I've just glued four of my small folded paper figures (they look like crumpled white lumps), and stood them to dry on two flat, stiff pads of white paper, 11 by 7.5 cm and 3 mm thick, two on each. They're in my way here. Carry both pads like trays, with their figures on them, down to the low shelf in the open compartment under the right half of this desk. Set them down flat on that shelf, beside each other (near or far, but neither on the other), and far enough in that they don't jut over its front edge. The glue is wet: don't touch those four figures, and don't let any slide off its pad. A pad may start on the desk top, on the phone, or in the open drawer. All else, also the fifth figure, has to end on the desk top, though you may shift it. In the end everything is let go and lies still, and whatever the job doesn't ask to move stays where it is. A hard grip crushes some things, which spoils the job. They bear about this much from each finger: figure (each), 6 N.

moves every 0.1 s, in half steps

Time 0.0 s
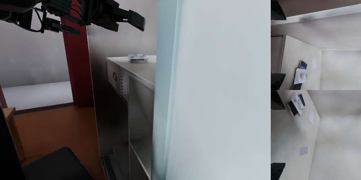C519 R498493387560528575578500437108e407440281 L426496468580529553555501416108e312443387

R515508495500504500500 L512504500
R530514490498508499500 L521506501499502502500
R557528481496516500500e542536489 L541510502496502502500e487536558
R577536475494522498500e558546487 L557512503496504502500e490550576
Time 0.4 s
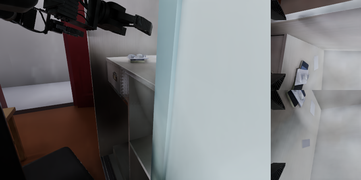C519 R506498383567530568572499430108e411445281 L430499468579532552555500416108e312448392

R590542474489524498500 L576512496496510502500
R601544467487530501500 L578512500498508503500
R607538461485534505500e553568517 L582510502498506503500
R607534459484538506500e570568516 L581512504498508503500e541576562
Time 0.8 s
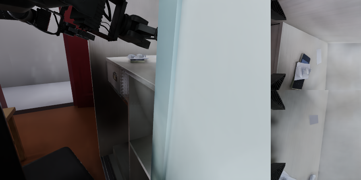C519 R526509375579539547553493416108e420458284 L445504468580536547550500414108e318463402

R598528465483536508500 L583510503498510503494e547572568
R594524465484538511500 L582514502497510505493
R586514465485538512494e567578559 L582512502497510505491
R581508466486538515494e581572563 L580514501496510507494
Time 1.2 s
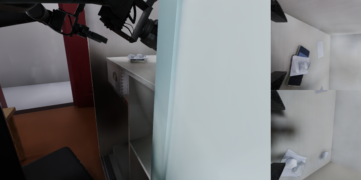C519 R542516366583554518529485406106e432473295 L461508468581542540544500410101e330476414

R576506466487536518492 L579514498495510508494
R572502468491536518495 L579510498496512510500e581548563
R565502468494538520495 L578510500495512511500e585542568
R561502468498538522500e587542605 L574510502497512512500
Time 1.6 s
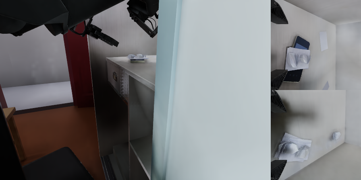C519 R554520358573567491507480402099e446486316 L475512468580551532537500407097e347486425

R555498469503538525500e593524599 L574508499496510514500
R555500462503538525500 L573510497495510516500
R547500471513534525500 L576508496495510516500
R537502479519528522500 L575508498497510517500
